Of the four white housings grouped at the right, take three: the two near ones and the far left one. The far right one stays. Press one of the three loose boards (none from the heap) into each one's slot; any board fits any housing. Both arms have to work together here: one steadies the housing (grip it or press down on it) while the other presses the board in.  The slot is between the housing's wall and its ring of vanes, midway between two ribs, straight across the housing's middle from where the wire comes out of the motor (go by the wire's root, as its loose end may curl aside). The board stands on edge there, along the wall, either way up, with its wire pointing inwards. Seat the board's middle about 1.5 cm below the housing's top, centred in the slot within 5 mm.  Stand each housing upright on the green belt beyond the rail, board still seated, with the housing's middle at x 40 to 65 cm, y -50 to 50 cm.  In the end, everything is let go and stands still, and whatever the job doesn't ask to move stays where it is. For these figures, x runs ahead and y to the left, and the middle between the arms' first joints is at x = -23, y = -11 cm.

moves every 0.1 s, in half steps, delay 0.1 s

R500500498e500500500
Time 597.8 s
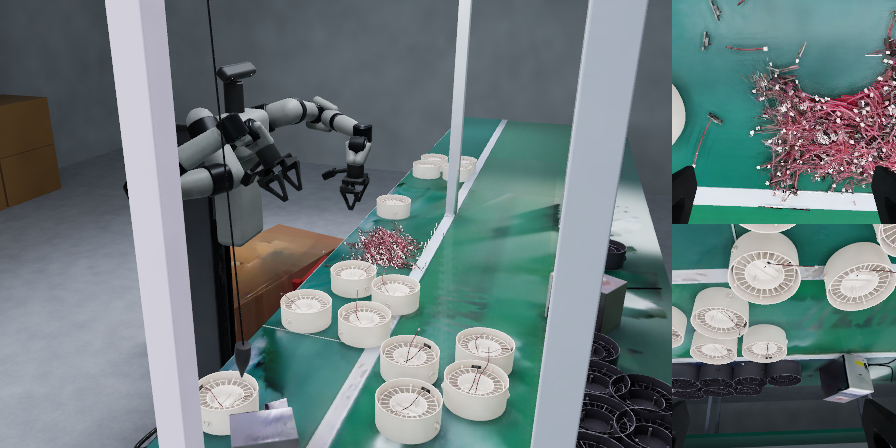C521 R476628628552584484533497594089e381622616 L518668728498600501527500596089e482604803

R503498492504504499500e500504500
R507498485509510498500e500506500
R513496476515516495500e500510500
R516496468520520493500e502514500
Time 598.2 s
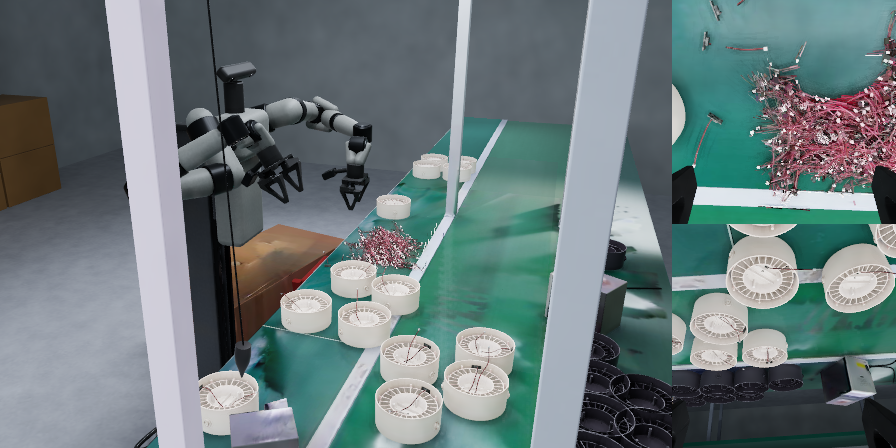C521 R477628627551585486536494593089e382622616 L518668728498600501527500596089e482604803

R519498463523524494500e504518501
R522498459528528493500e506520501
R523498451530530491500e506522501
R525502450534532492500e508526501
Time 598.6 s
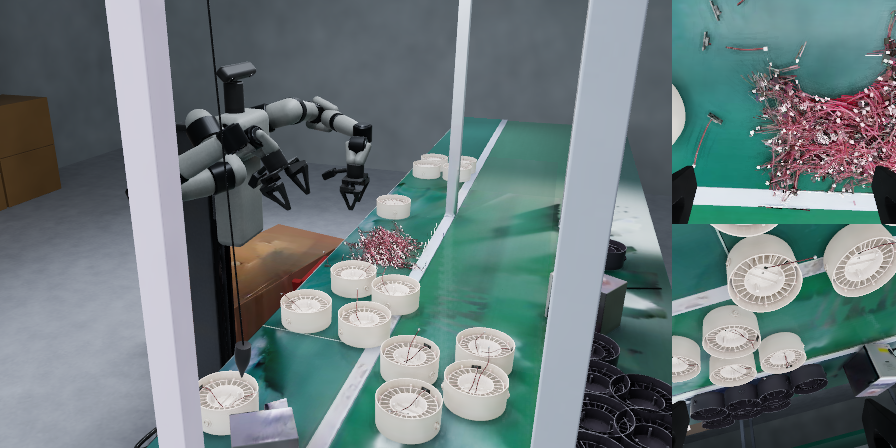C521 R480630621550586491549480585089e382625616 L518668728498600501527500596089e482604803

R530508449538534493500e512528500
R532512447540534493500e516530501
R536516448542536493500e520534502
R541522453544536494500e524536502
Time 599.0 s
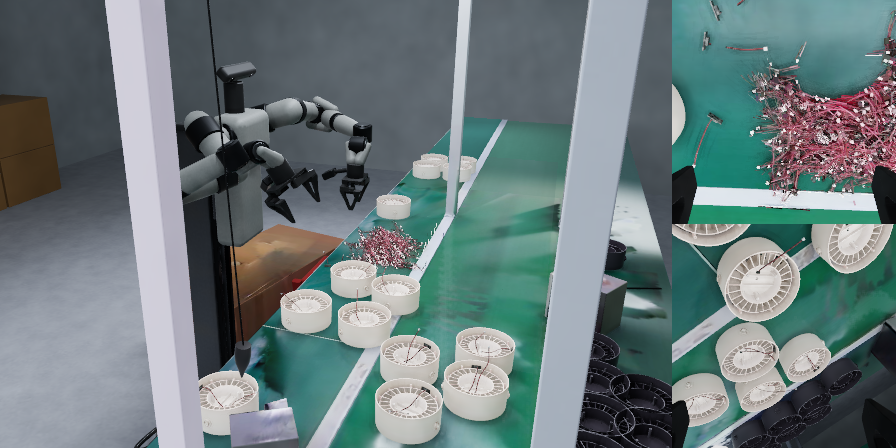C521 R486634610551586504567457560089e385630616 L518668728498600501527500596089e482604803

R544528459548534495500e528536503
R549532464547532497500e532536502
R556540474549532499500e536536503
R561544487549528501500e542536504
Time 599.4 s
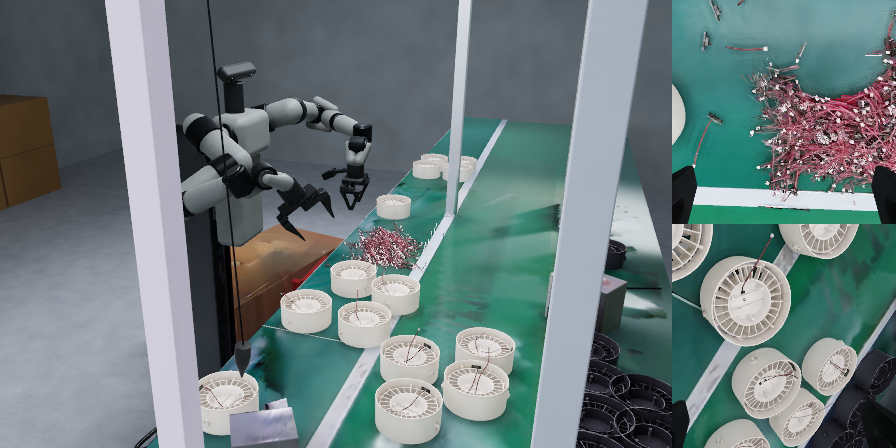C521 R495643603553583520578444526089e391637616 L518668728498600501527500596089e482604803

R565548500548526503500e546534504
R570548515546522506500e550532505
R573548532543520508500e554530506
R577548547541516510500e557528509
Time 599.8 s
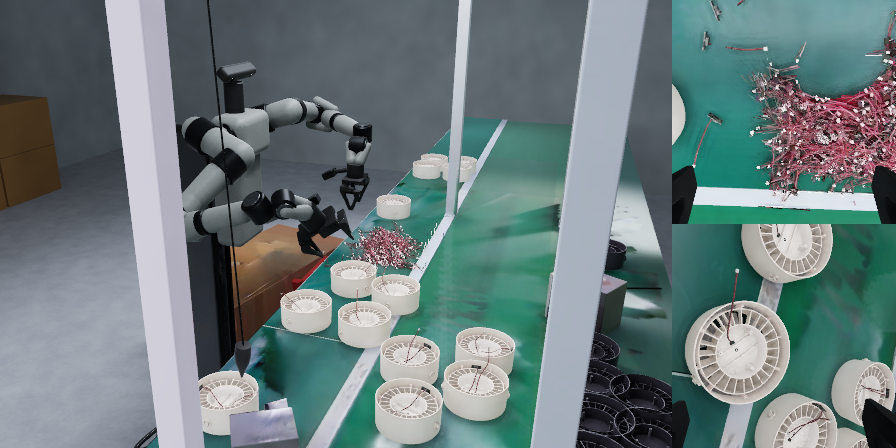C521 R507656606552577538584446493089e400643617 L518668728498600501527500596089e482604803

R576546561538512513500e561524509
R576544573536508515500e563518510
R574536585530504516500e565514510
R568532594525502517500e565510512
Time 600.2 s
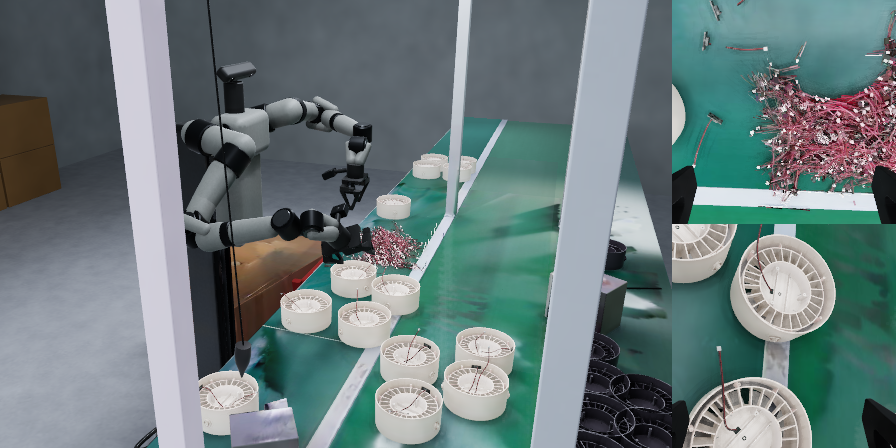C521 R520669620545571555589463475089e411648619 L518668728498600501527500596089e482604803

R562526603521500518500e563506512
R556524606517498517500e563502514
R546520606513494517500e560500515
R538516603509494516500e556498514
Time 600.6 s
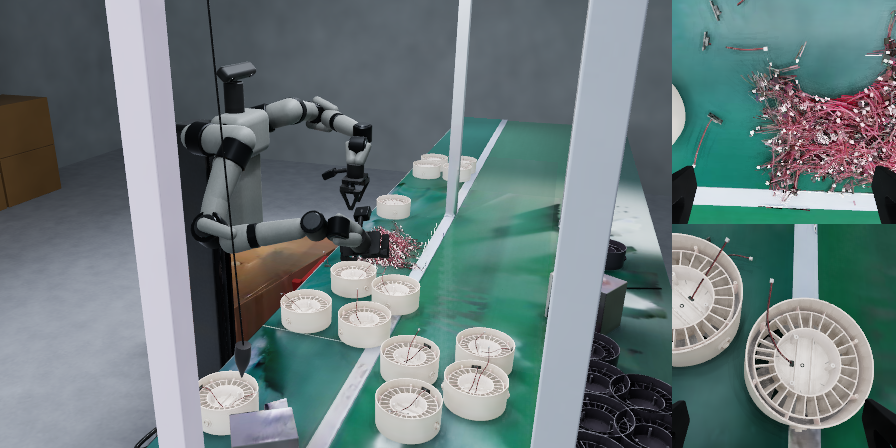C521 R530677642533568566594481473089e422649621 L518668728498600501527500596089e482604803

R531512597505494515500e552496514
R524510590502494513500e548494513
R518508581500494512500e543492512
R511506571498494510500e537492511
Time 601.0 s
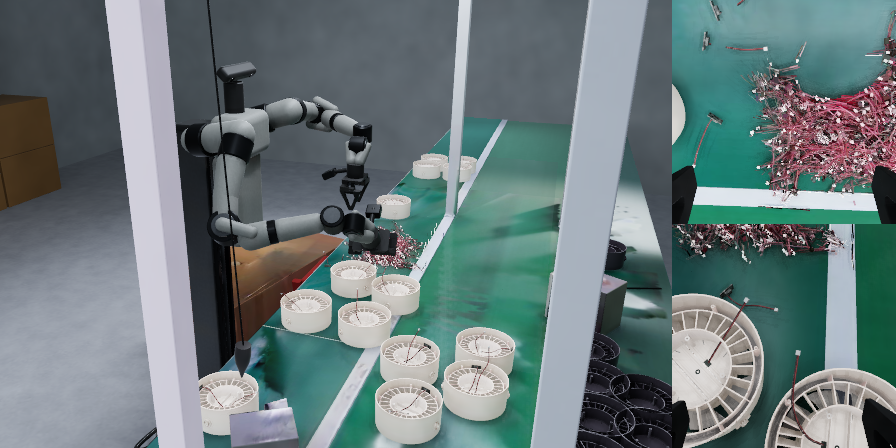C521 R533682662520569570597495478089e431649623 L518668728498600501527500596089e482604803

R510504559499494508500e531494510
R508502544497496506500e527494509
R507502530e519496508
R507498518498500500500e511496504
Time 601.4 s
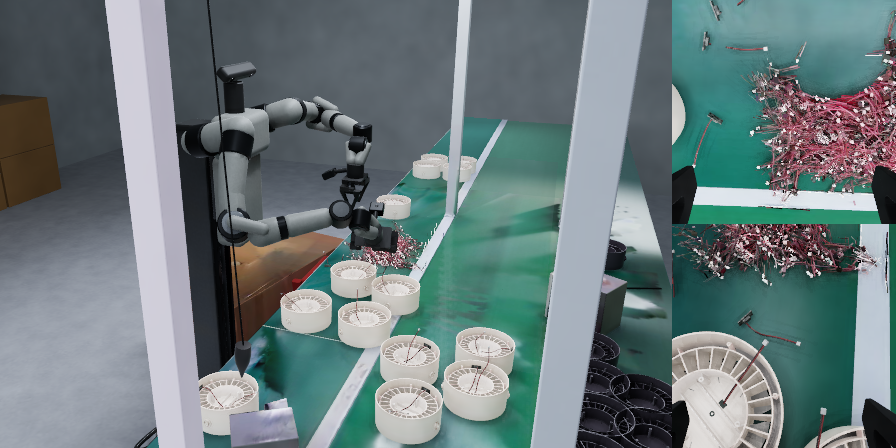C521 R533684673512570570598501482089e436648625 L518668728498600501527500596089e482604803

R509496508e509498504
R510494502
R508496499
R506496501
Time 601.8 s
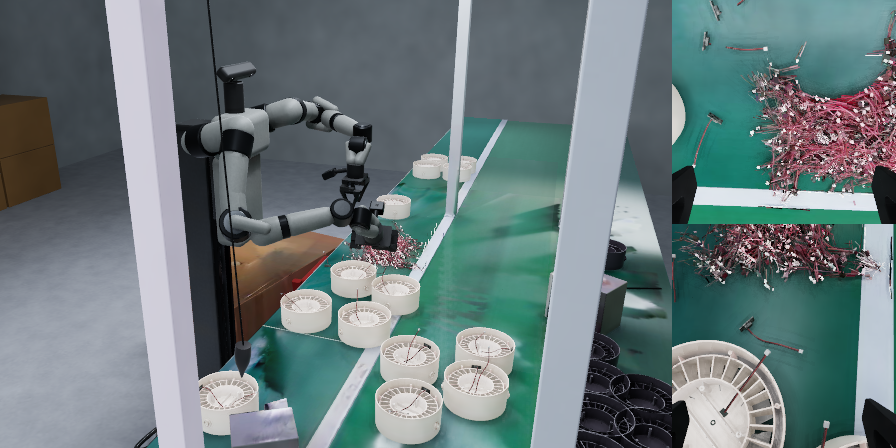C521 R533684675511571570598501483089e437647625 L518668728498600501527500596089e482604803

R506496499
R506496501
R504498501
hold
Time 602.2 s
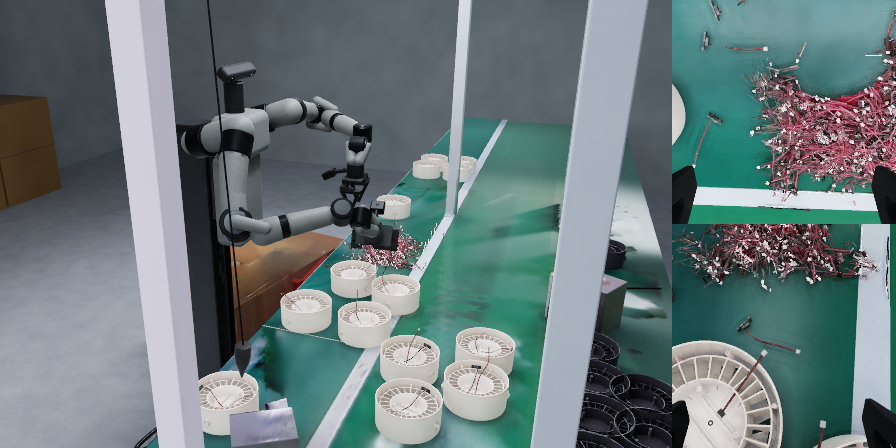C521 R534684675512571569598501482089e437647625 L518668728498600501527500596089e482604803

hold
hold
R500524498500502502460 L494516491500504500460
R501546496500504502460 L485532481500506500460
R499562496502506500460 L470560466500512500460
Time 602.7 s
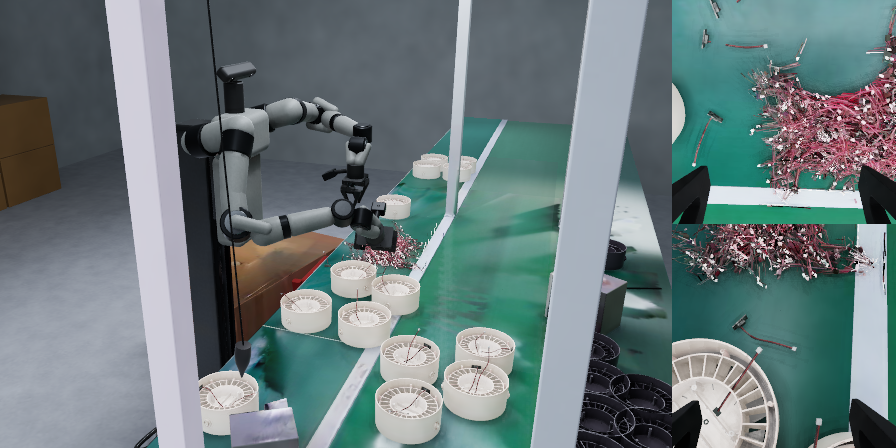C521 R534685674513571569598501481076e438647626 L518668728499600501528499596076e482605803

R496566499502504500471 L459578456498516502472e508564477
R496542501502502500487 L452592442496520501488e508574467
R497512504 L458592439496522499500
R499494506 L466584439496520497500
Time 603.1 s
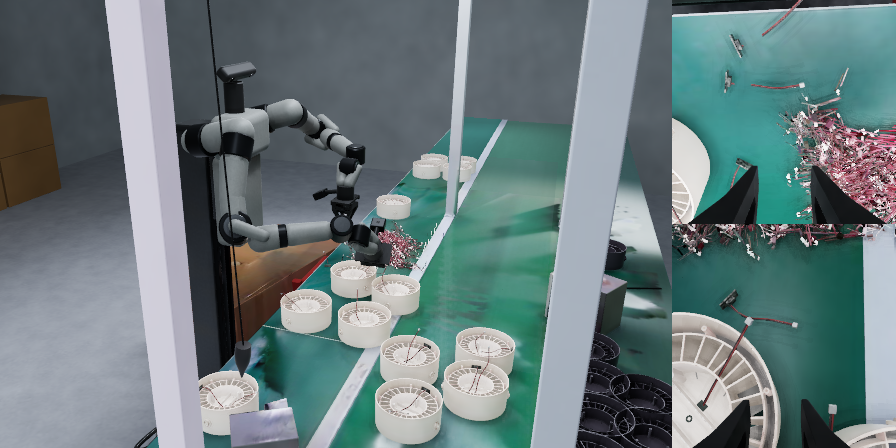C521 R534697673514571569597503477026e436651628 L510686719500600501539499592026e483620798

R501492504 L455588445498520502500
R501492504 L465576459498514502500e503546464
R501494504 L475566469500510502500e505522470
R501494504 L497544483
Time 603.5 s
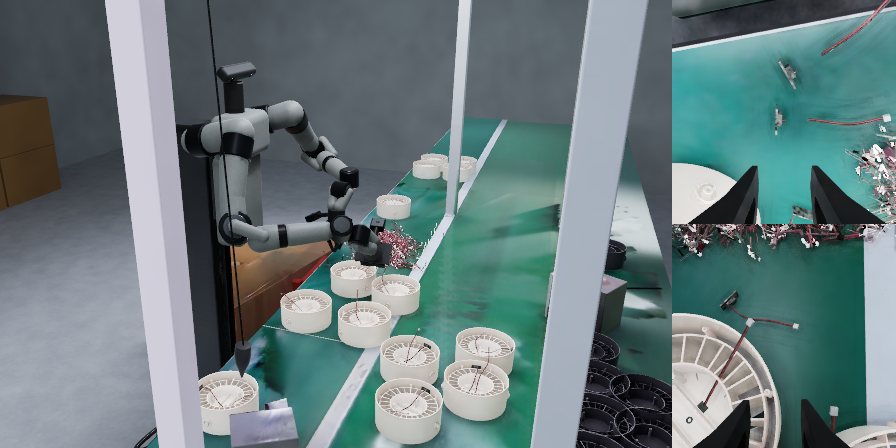C521 R534697673514571569597502477026e436651628 L502703710499600500550501586026e482635790

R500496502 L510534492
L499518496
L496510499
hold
